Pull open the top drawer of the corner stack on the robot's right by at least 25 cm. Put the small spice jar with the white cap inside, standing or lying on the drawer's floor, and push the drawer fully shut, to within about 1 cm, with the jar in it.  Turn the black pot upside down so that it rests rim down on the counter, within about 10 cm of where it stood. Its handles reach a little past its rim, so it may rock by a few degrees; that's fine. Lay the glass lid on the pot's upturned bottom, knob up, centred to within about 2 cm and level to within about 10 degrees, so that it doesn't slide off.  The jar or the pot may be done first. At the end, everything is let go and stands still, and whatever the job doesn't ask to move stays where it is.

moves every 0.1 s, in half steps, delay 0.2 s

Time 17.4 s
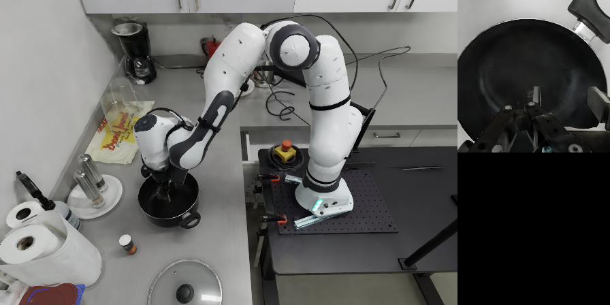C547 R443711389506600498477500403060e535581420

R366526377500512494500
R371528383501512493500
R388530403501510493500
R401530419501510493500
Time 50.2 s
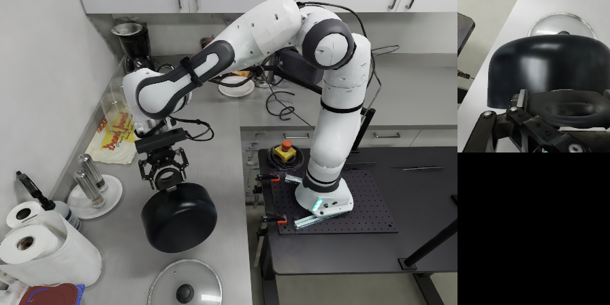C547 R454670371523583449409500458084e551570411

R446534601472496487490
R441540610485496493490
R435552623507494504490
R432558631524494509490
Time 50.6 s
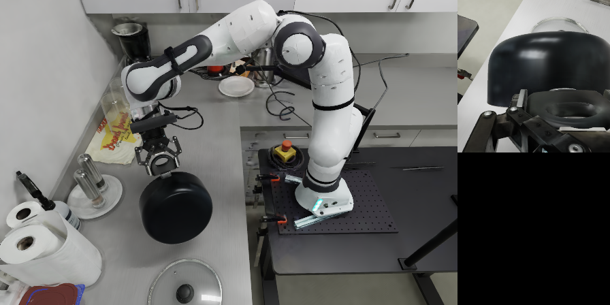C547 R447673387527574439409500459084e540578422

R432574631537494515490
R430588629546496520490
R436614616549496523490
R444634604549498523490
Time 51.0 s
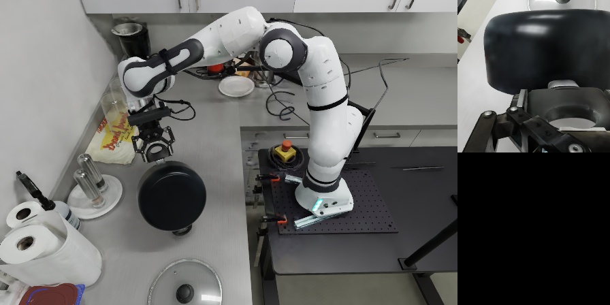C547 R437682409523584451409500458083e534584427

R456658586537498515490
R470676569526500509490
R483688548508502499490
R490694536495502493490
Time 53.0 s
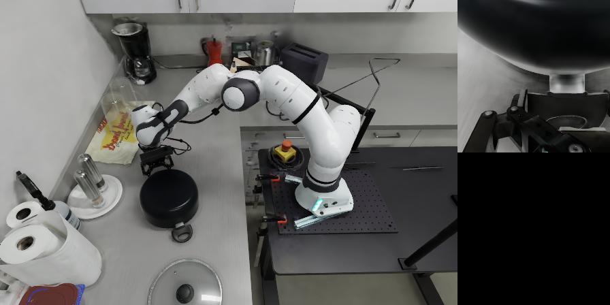C547 R422749438515593466409500458083e512626438

R506504490494500498490
R505504491
R504504495
R503504497
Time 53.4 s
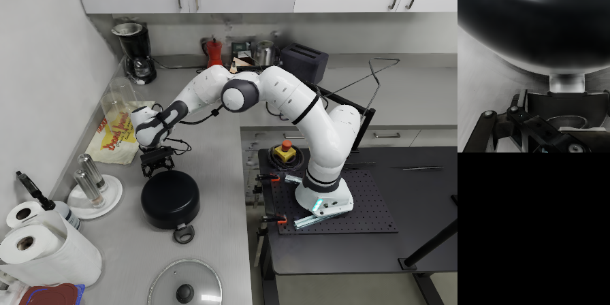C547 R423750436518592464410501457083e512627438

R503504497
R501504498
R503504500
R503504500
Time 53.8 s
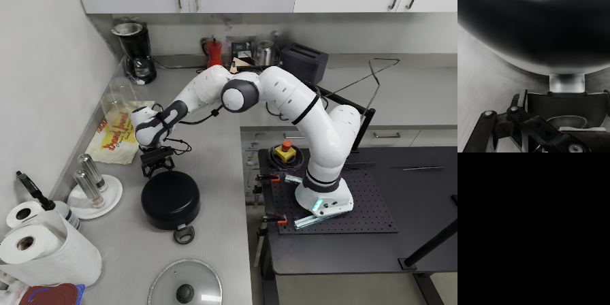C547 R423750436518591463410500457083e512627438

R503504500
R503504500
R503504500
R502504501
R502504501
R502504501500500500514
R502502501500500500505
R498484509500500500505
R494464516
R485416527503500503500
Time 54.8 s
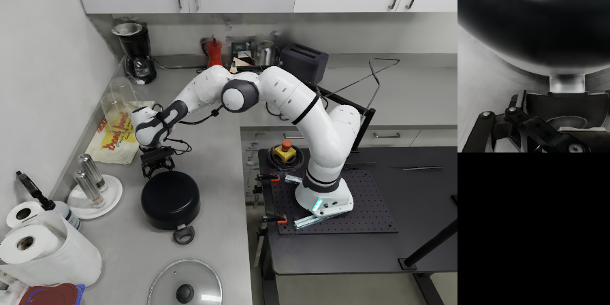C547 R423750436518591463410500457087e512627438

R482374534507498504500
R492334509519498508500
R507308482532498511500
R533308439539498512500
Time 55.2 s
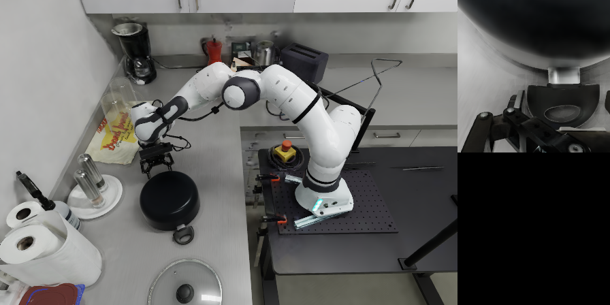C547 R421744438516591463409498458088e514623438

R555320413547500513500
R580360384543500510500
R594398367538500508500
R599440358529500506500
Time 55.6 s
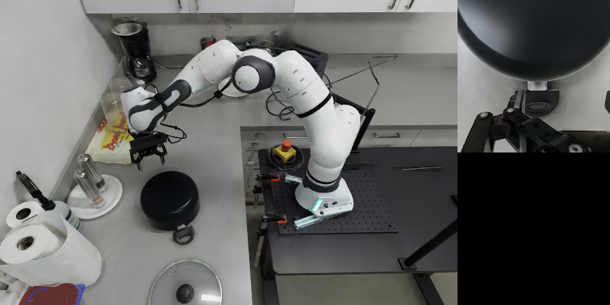C547 R419719428509596473410497458088e520603431

R596466356522500505500
R587480356517502504500
R580484356515502504500
R573484355513502506500
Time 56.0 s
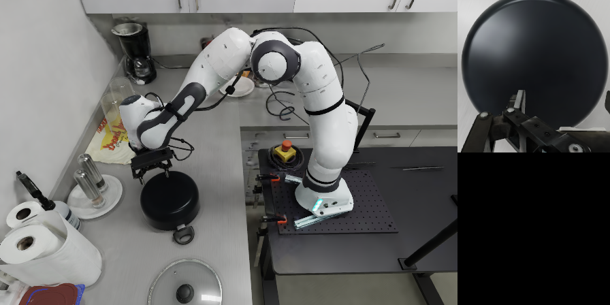C547 R431711402508598481410500457088e528587419

R567480352512502507500
R565478351512502507500
R561476350512502507500
R560480349511502509500
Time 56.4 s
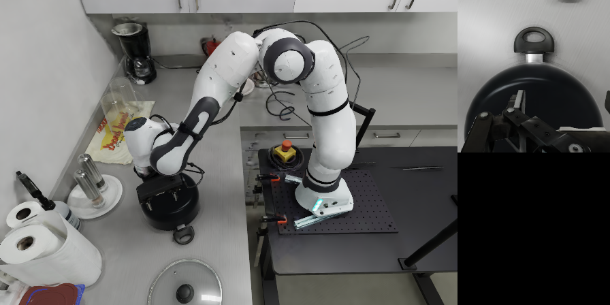C547 R442712377510598483410501457088e532582410

R557484349512500510500
R553494351515500513500
R550502351517500514500
R545510357520500517485
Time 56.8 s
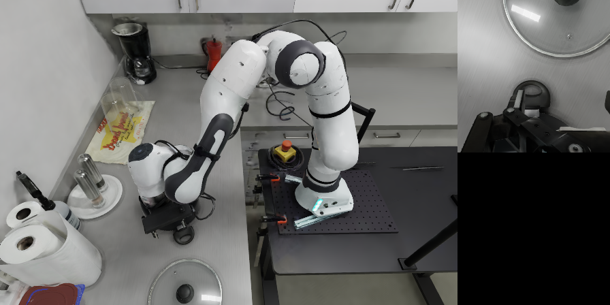C547 R452712351510598485410503457088e533580402

R539518360520502517485
R525522380518502515482
R512522395516502516492
R493514421514502514493
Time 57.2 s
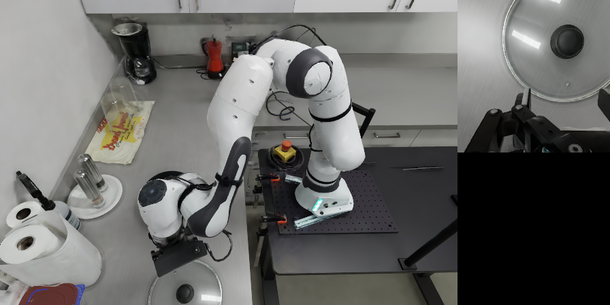C547 R463715328507599493410503457074e534580392

R482508440510502513500
R473500464508500512500
R470494483507500511500
R468490494505500510500
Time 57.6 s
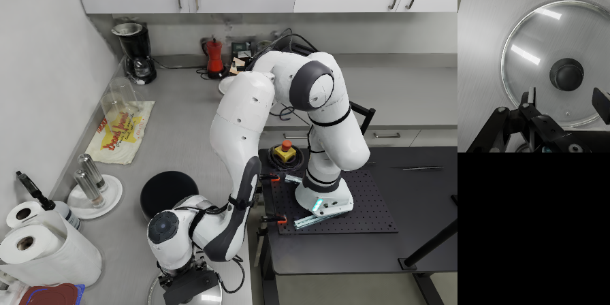C547 R468719315505600498410503457066e532583384

R470486498505500510500
R473486498505500510500
R475486495505500510500
R481488495504500508500
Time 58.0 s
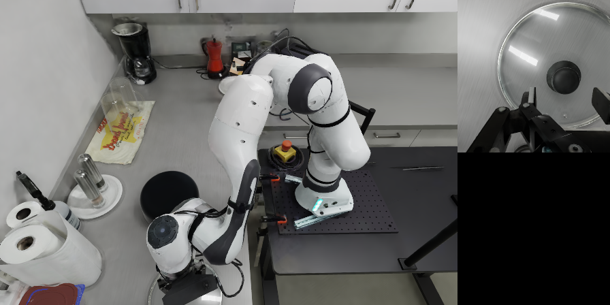C547 R467720314504600498410503457065e532584383

R488490495
R496494499
R500498503
R502498504
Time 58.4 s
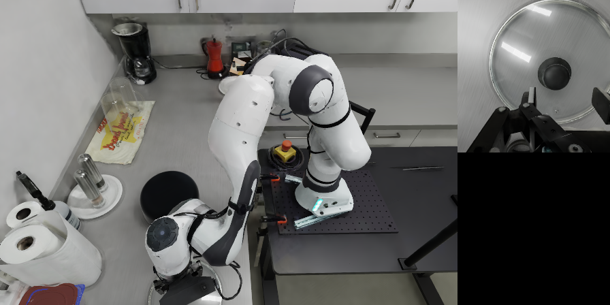C547 R464718313500600499410500457065e532584382

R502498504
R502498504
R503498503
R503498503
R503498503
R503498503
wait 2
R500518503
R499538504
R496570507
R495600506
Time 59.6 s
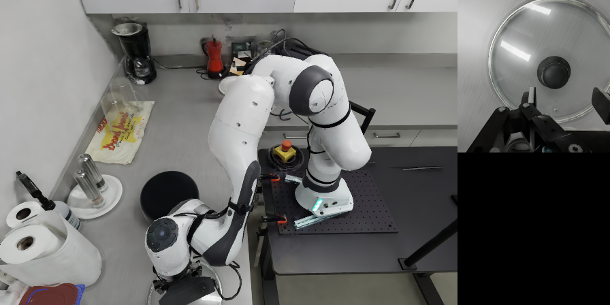C547 R464719314500600500410500457065e532585382

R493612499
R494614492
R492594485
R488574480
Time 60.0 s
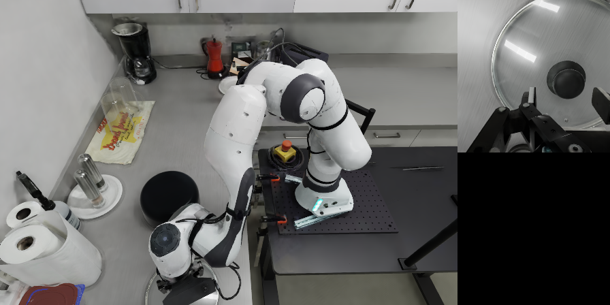C547 R465729317501600502410502457065e528589380

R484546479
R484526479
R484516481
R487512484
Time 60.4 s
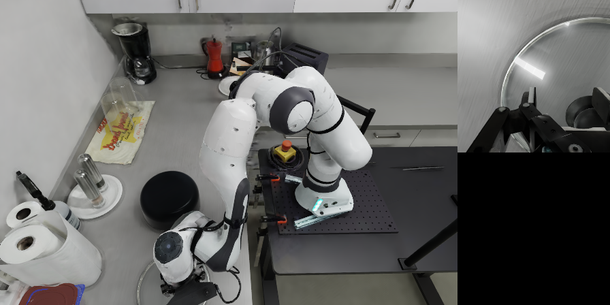C547 R465739317501600502410502457065e524594378

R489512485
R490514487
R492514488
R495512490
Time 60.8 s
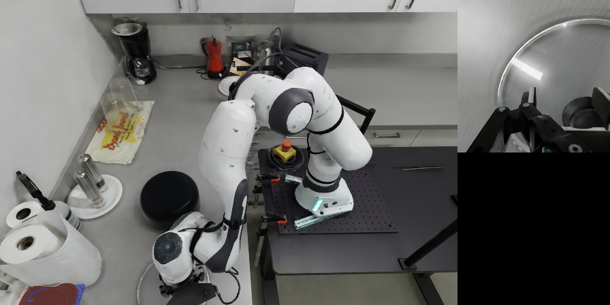C547 R464739317501600501410501457065e523595378

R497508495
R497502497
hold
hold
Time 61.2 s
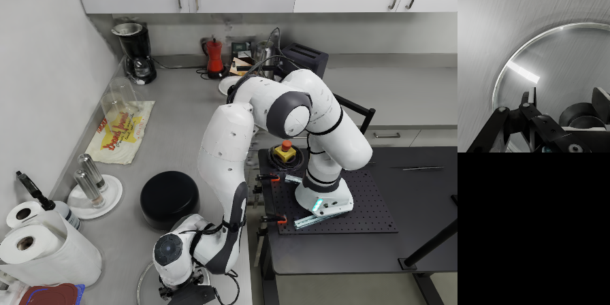C547 R464741315500600500410500457065e522596377

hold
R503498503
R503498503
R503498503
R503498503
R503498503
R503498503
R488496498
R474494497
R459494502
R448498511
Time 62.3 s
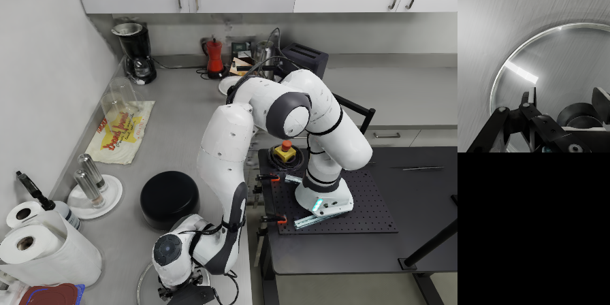C547 R463740315499600500409499458065e522597377

R453504528
R460510542502496494500
R470512545501496493500
R476512540500496494500
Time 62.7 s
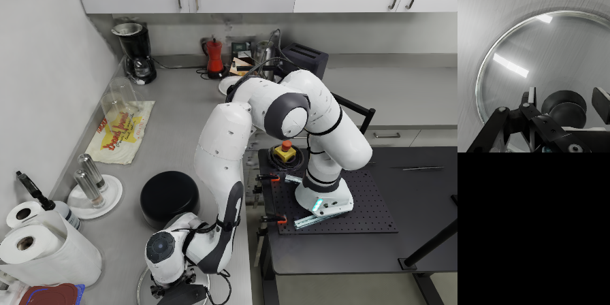C547 R456739316497600500409498459065e522597378

R485510527500496494500
R493508512500496494500
R497506503500494494500
R500506500500494494500
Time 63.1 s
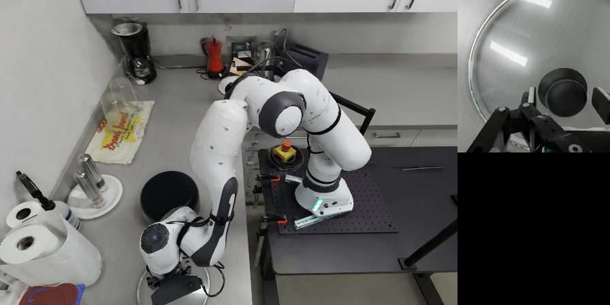C547 R453740322498600500409498459065e520598381

R500504500500494494500
R500504500500496494500
R498504499
R500504497
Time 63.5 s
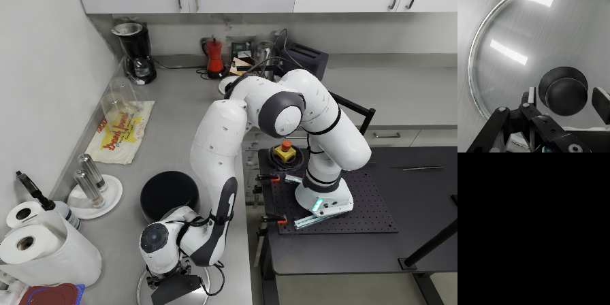C547 R453740323498600501409499458065e520598381

R501502496
R503500497
R503500497
hold
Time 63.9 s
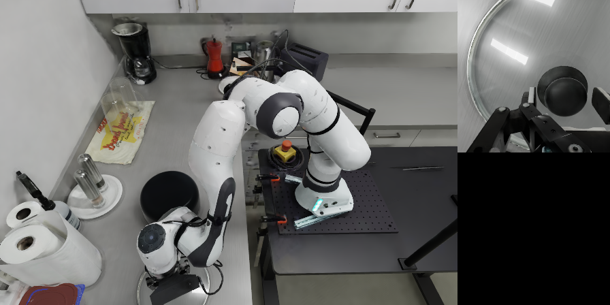C547 R452740323500600501410500457065e519599381

hold
hold
hold
hold
